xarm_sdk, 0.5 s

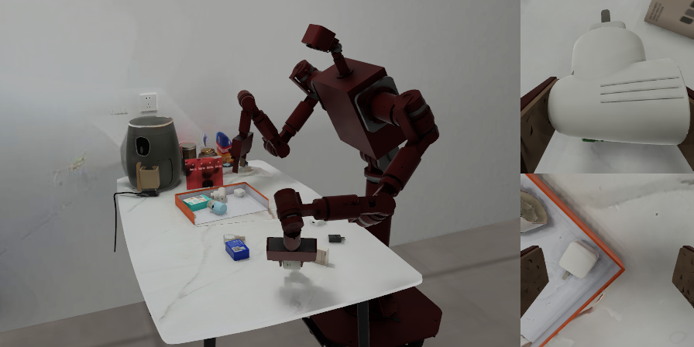R 372 -289 120, 12 -10 -99, -62 -78 0, 74. L 430 419 52, -26 -59 -76, -92 39 0, 55. Camera 986 1678 841, -32 -88 -34, -94 34 0
right.set_servo_cartesian([371.9, -288.6, 120.0, 179.9, -9.2, -38.5])
right.set_gripper_position(847)
left.set_servo_cartesian([430.3, 419.0, 52.0, 179.8, -40.2, -113.1])
left.set_gripper_position(635)

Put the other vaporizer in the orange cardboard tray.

left.set_servo_cartesian([430.1, 419.8, 83.0, 180.2, -40.4, -113.2])
left.set_gripper_position(510)
